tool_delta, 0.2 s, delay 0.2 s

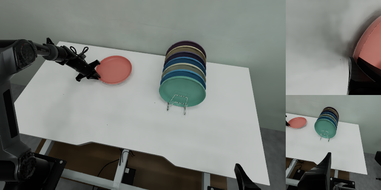R 251 340 19, 8 59 81, 100 -9 -3, 100. L -243 640 491, 40 90 18, 79 -44 43, 7. Camera 661, 0 86 51, 100 0 0

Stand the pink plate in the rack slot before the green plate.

L501504502500502501493
